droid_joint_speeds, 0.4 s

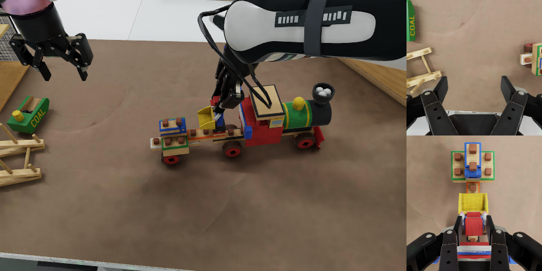R joints 3 12 32 -107 12 127 -72, 495 29 176, -6 33 -94, 98 21 1, 37. L joints 13 -15 -18 -121 -5 106 -3, 478 356 252, 0 1 -100, 5 -100 0, 78. Camera -7 -2 703, 61 9 -79, 9 -100 -4

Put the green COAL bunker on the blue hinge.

[-0.02, -0.05, 0.02, 0.10, 0.01, -0.14, 0.02, 0.58, 0.05, -0.01, 0.07, -0.08, -0.01, 0.16, 0.18, 0.04]
